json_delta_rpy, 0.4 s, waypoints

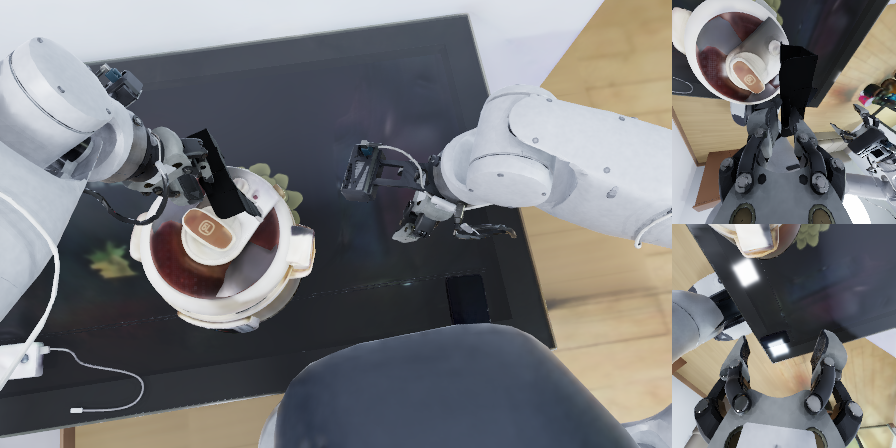R 379 -98 381, 9 29 -95, 92 -39 -3, 89. L 436 173 462, 11 -29 -95, 34 -89 31, 10. Camera 189 33 1027, 27 -4 -96, -15 -99 0

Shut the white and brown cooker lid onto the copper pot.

{"right": {"position": {"x": -0.2, "y": 0.0, "z": -0.1}, "rotation": {"roll": 0.1, "pitch": -0.2, "yaw": -0.5}}, "left": {"position": {"x": 2.6, "y": -14.3, "z": -22.5}, "rotation": {"roll": 0.0, "pitch": 0.4, "yaw": -0.2}, "grip": 0.00}}
